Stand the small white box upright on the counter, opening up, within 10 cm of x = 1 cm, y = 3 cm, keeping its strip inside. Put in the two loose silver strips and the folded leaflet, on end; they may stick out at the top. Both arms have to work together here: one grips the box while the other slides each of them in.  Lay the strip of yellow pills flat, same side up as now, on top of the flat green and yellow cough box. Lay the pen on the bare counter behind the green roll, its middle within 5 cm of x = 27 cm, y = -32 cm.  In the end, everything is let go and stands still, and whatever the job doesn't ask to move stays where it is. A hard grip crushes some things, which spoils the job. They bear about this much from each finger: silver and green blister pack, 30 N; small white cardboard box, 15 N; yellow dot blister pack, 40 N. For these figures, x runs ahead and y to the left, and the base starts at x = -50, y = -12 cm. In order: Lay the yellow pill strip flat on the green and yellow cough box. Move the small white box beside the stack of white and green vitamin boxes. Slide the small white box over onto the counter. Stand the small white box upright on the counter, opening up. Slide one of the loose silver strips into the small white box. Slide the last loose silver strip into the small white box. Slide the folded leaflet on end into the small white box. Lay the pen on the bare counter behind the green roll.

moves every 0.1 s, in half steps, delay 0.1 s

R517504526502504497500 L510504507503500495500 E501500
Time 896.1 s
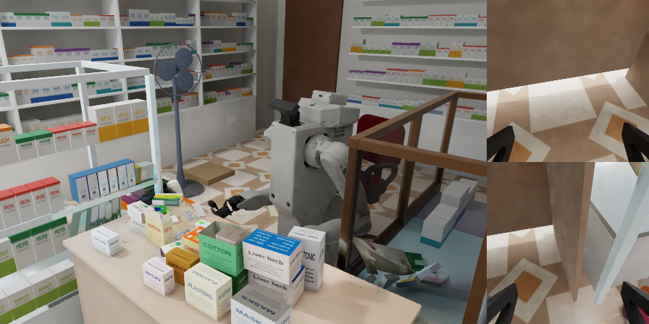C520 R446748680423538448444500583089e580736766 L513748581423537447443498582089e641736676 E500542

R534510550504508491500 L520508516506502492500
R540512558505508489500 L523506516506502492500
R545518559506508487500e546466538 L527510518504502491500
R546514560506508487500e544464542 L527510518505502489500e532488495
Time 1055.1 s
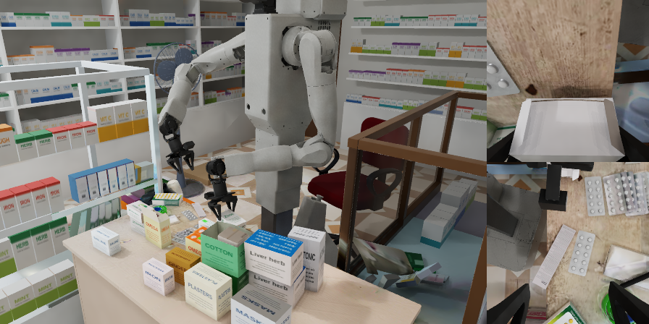C520 R436655641540585465434500425068e425567760 L481693605521594474575502567069e576626633 E500566

L501514496497500498500e487496546
L497514505
L497510522
L501504506
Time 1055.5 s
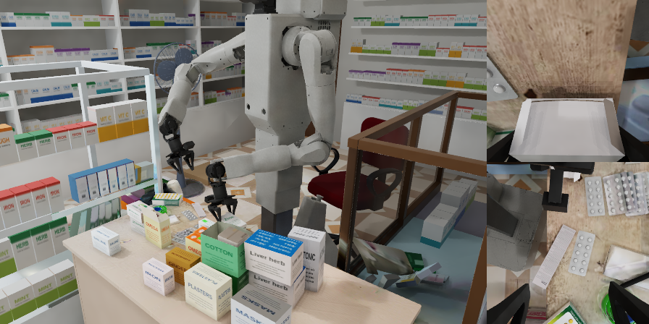C520 R436655641540585465434500425068e425567759 L481696604522593472575502566069e574626638 E500566

hold
hold
hold
L500500500498500499517
L502500501498500499517
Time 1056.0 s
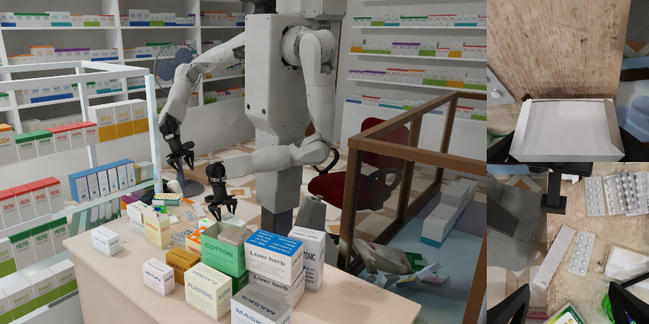C520 R436655641540585465434500425068e425567759 L482696604522593472575502566071e574626638 E500566

L500498500498500499512
hold
L498496499
L498496499
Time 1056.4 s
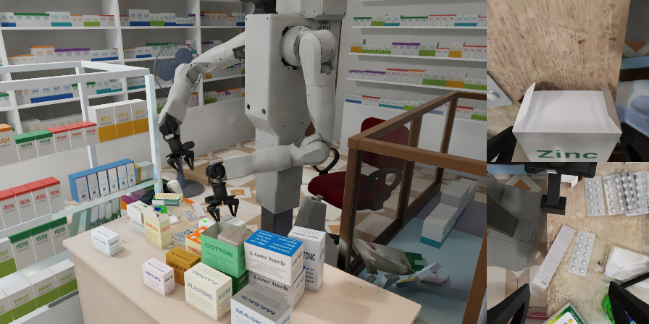C520 R436655641540585465434500425068e425567759 L482697604523593472575502566085e574626638 E500566

L498496499
L493470503501498503500
L488442511
L491432506507498512500
L495436497512496518500
L513448487520494525500
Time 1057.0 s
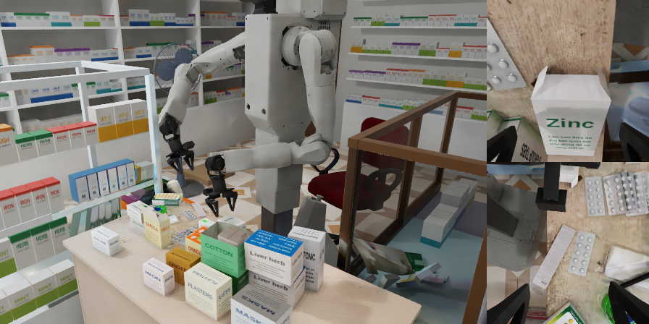C520 R436655641540585465434500425068e425567759 L479687606518595476574503568085e576626639 E500566

L525454473522492529500e555490519
L531456470524490530500e558488521
L530456479526490529500
L528460480525492531500
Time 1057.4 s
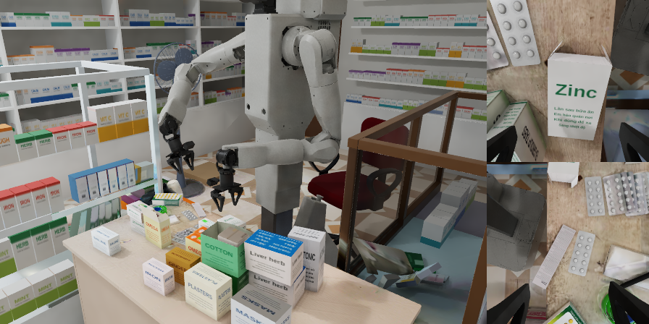C520 R436655641540585465434500425068e425567759 L484677600497600495567506574085e586624642 E500566

L529464474524492530500
L542476461522490529500
L548484460524492530500e562484497
L552490460525492528500e560482496
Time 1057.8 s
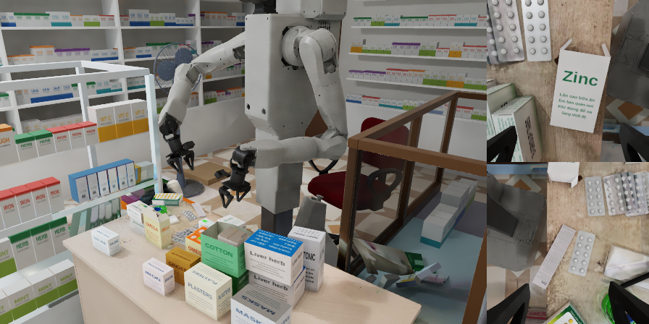C520 R436655641540585465434500425068e425567759 L489672594473596512560507580085e595622644 E500566

L556492455525492528500
L554494450522490529500
L551494459524492530500
L550500464523492527500
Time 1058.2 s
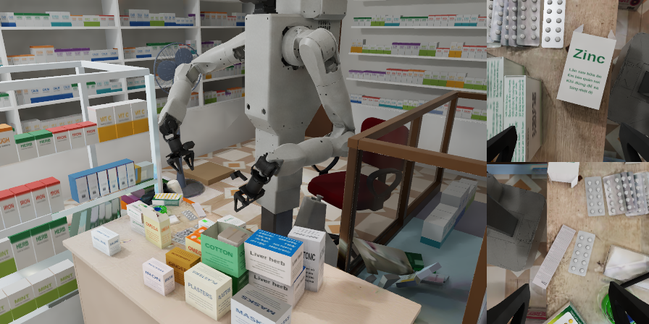C520 R436655641540585465434500425068e425567759 L500670583453585524554506584085e603620644 E500566

L545502465521494523500e524490492
L538504467517494518500e522492485
L533504471512496515500
L525502476507498512500
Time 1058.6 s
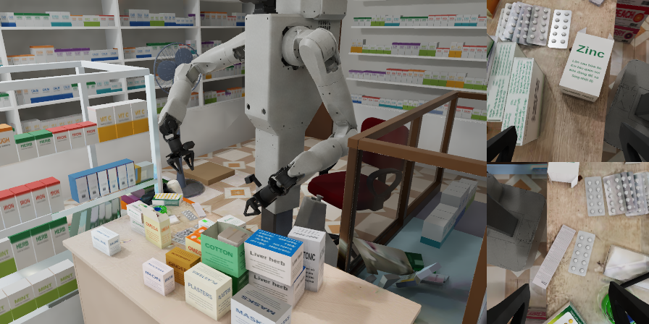C520 R436655641540585465434500425068e425567759 L507670578441574532550502586085e606619644 E500566

L520502480506498509500
L517500485507498507500
L512500489506498506500
L512498486504500505500
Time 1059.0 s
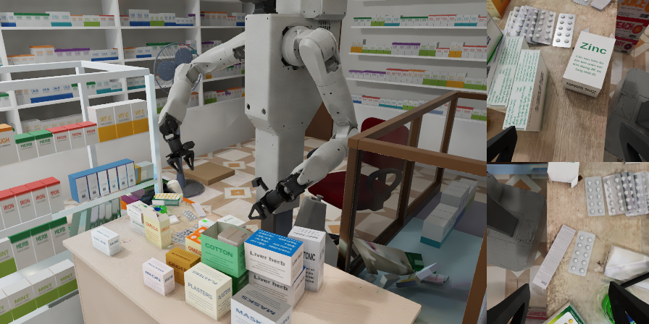C520 R436655641540585465434500425068e425567759 L510671574436569534548501588085e607619643 E500566

L509498489504500505500e510496488
L510498488504500505500
L513498484502500504500
L509498489
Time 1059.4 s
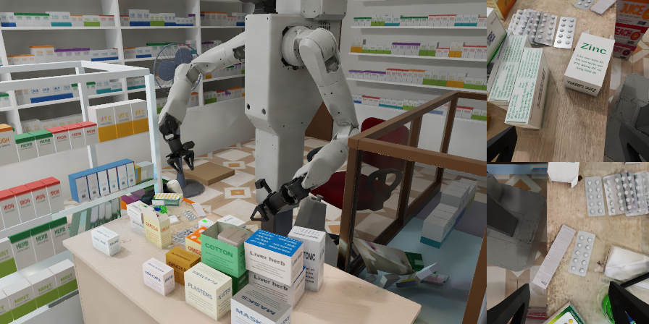C520 R436655641540585465434500425068e425567759 L512671572433565536548500588085e608619641 E500566

L502498497
L500496500
L498496499
L498496499
L498496499
L500496500
L500496500
L500496500
L498496499
L498496499
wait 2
R501500498e501500498
R505504496500498500500e502504494
R511510490502496501500e503512488
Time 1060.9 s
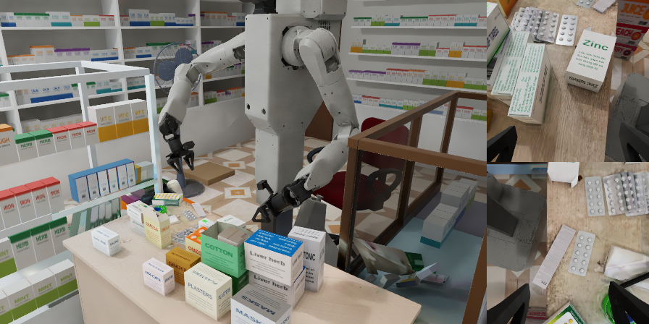C520 R436655641540585465435500424068e425568759 L513672571433565536547500588085e609619641 E500566

R518516483502496504500e505522482
R526524479504496505500e508530474
R535530475505496503500e510536471
R540534471507496504500e514544464
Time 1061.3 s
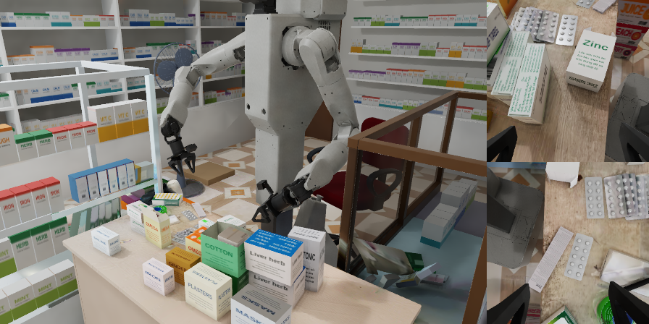C520 R438658637538587468437498422068e426571756 L513672571433565536547500588085e609619641 E500566

R542536465507496504500e518550462
R548538462507494504500e523554458
R552540460507496504500e528558456
R559540457506498506500e534560455
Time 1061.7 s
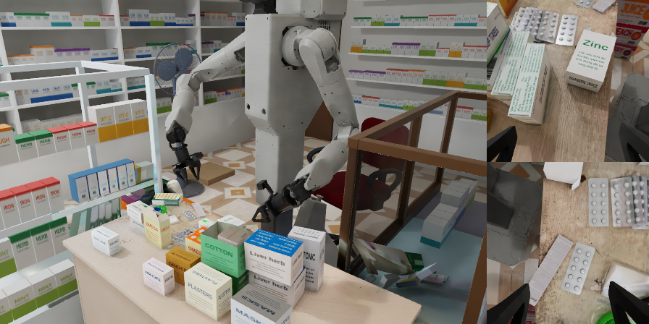C520 R444664631534590473440499420068e429580748 L513672571433565536547500588085e609619641 E500566

R563540455504498505500e540562454
R567538453505498503500e545564453
R568536451505502503500e552566450
R570532448504504505500e556564451
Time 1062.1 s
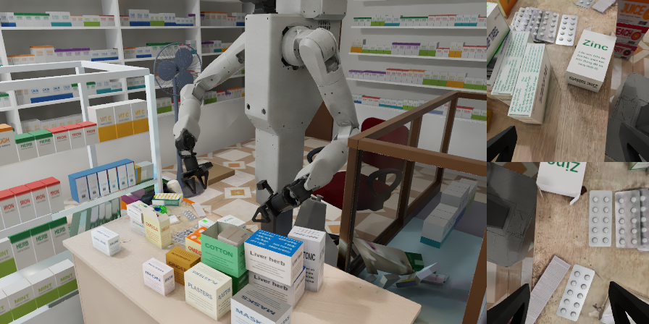C520 R453671622529593476441498420068e436592739 L513672571433565536547500588085e609619641 E500566

R573530450504504505500e561564454
R575530451503506502500e566562454
R574526453504508501500e569558457
R572522456504508501500e572554459
